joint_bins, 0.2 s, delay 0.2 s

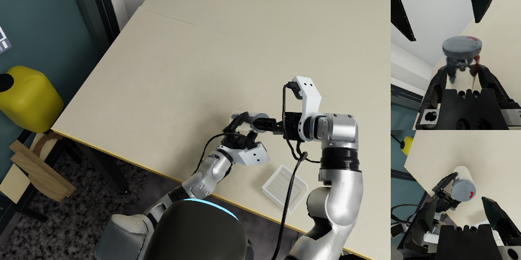R joints -93 -34 53 57 67 74 43, 385 -46 183, 24 66 -71, 53 -70 -47, 82. L joints -25 -1 -27 3 38 24 1, 406 -2 124, 96 -26 0, -19 -68 -71, 53. Camera -12 -2 827, 43 16 -89, 37 -93 1

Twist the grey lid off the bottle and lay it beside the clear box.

127 137 132 140 123 121 135 205 128 128 128 128 128 128 128 37
